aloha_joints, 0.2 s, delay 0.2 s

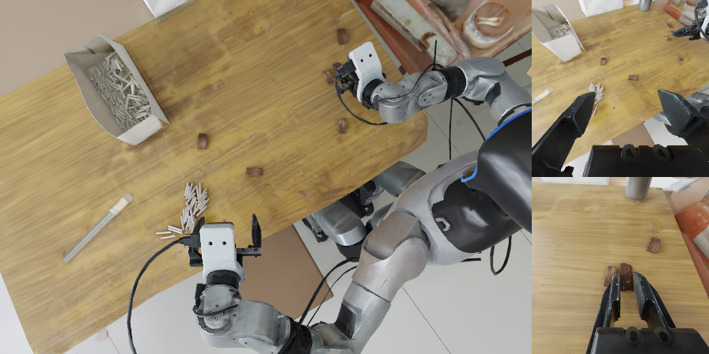R joints -61 -30 58 -18 98 17 -85, 340 -18 27, 81 3 -58, 4 -100 0, 16. L joints 57 70 90 -4 -47 42 -81, 164 353 144, 70 -39 -60, -47 -88 2, 82. Camera 116 299 742, 14 -7 -99, -50 -87 -1
[0.994, 1.219, 1.566, -0.062, -0.812, 0.739, -1.415, 1.00, -1.064, -0.519, 1.012, -0.317, 1.703, 0.291, -1.486, 0.20]

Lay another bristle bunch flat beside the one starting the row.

[0.994, 1.219, 1.566, -0.062, -0.812, 0.739, -1.415, 1.00, -1.030, -0.496, 1.028, -0.281, 1.623, 0.275, -1.472, 0.15]
